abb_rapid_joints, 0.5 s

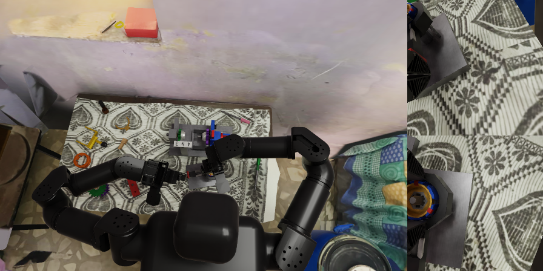R joints -98 -28 110 -117 15 -21 71, 290 -22 88, 1 0 -100, -36 93 -1, 52. L joints -48 72 -68 -136 -49 -38 -44, 256 105 71, 12 -48 -87, 32 85 -43, 0. Camera 68 15 1243, 32 1 -95, 6 -100 1
T_ROB_R: MoveAbsJ [-97.6,-28.3,110.4,-117.1,15.2,-20.6,71.0], vmax, fine, tool0;
T_ROB_R: g_MoveTo 52.3;
T_ROB_L: MoveAbsJ [-48.0,72.4,-67.7,-135.7,-49.2,-37.8,-44.4], vmax, fine, tool0;
T_ROB_L: g_MoveTo 0.0;

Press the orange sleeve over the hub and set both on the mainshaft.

T_ROB_R: MoveAbsJ [-98.6,-30.0,107.5,-119.6,11.4,-18.6,74.2], vmax, fine, tool0;
T_ROB_R: g_MoveTo 63.9;
T_ROB_L: MoveAbsJ [-47.1,84.0,-66.7,-137.3,-53.6,-41.1,-32.4], vmax, fine, tool0;
